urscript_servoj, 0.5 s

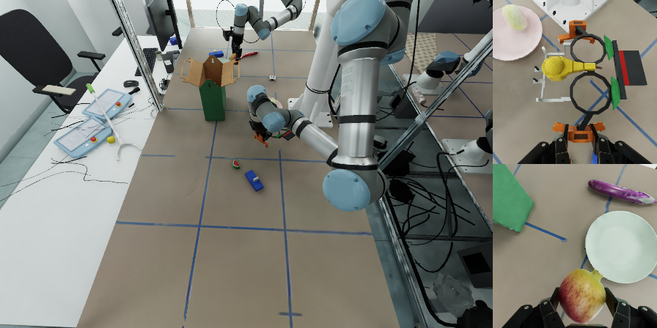R joints 52 -81 109 -77 118 31, 505 -399 144, 16 6 -99, 38 -92 0, 76. L joints -42 -88 -124 -100 -129 75, 322 372 161, -14 -15 -98, -70 71 -1, 39. Camera 388 1115 996, 1 -56 -83, -100 -3 1
servoj([0.9070, -1.4111, 1.9021, -1.3384, 2.0636, 0.5325]) # right
rq_move(32) # right
servoj([-0.7386, -1.5297, -2.1568, -1.7528, -2.2463, 1.3029]) # left
rq_move(143) # left

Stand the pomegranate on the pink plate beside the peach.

servoj([0.8375, -1.4287, 1.9770, -1.3668, 2.0214, 0.5614]) # right
rq_move(151) # right
rq_move(255) # left
